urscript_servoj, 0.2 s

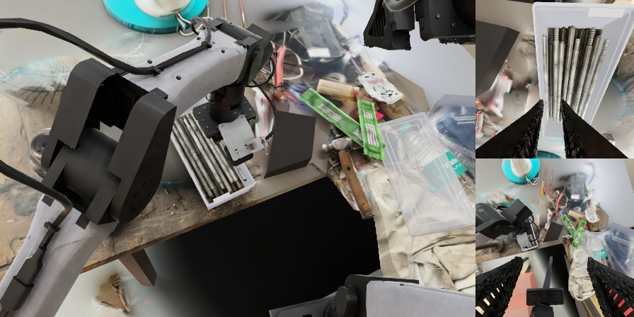R joints -15 77 99 -84 -5 -12, 276 -284 425, 48 -2 -88, -3 -100 1, 94. L joints -43 152 131 -67 0 119, 376 -117 82, 2 -2 -100, -31 95 -3, 29. Camera 27 -1 663, 44 -21 -87, -21 -97 13
servoj([-0.2537, 1.3465, 1.7353, -1.4640, -0.0934, -0.2109]) # right
rq_move(0) # right
servoj([-0.7496, 2.6538, 2.2924, -1.1731, 0.0080, 2.0761]) # left
rq_move(177) # left

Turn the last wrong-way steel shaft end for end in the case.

servoj([-0.7579, 2.4679, 2.1874, -1.2539, 0.0092, 2.0678]) # left
rq_move(103) # left
